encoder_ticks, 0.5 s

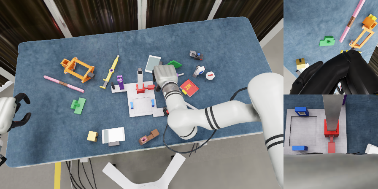R joints 68 -97 22 -94 2 77 -58, 451 -91 57, 1 48 -88, 100 -2 0, 24, tips -17 97 108, -35 118 134, -30 86 77, -42 86 60, -61 81 54. L joints -20 -58 1 -108 74 77 17, 370 358 180, 31 -46 -83, 91 -9 39, 28, tips 10 93 112, 33 118 141, 31 83 84, 45 84 67, 61 81 58. Camera 147 10 760, 35 -5 -93, -14 -99 0
2824,945,2297,973,2065,2927,1385,24,-17,97,108,-35,118,134,-30,86,77,-42,86,60,-61,81,54,1823,1392,2056,818,2892,2923,2245,28,10,93,112,33,118,141,31,83,84,45,84,67,61,81,58

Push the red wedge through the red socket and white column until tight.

2739,990,2284,954,1974,2834,1471,0,-13,101,97,-33,106,129,-30,86,77,-42,86,60,-61,81,54,1823,1392,2056,818,2892,2923,2245,34,10,93,112,33,118,141,31,83,84,45,84,67,61,81,58
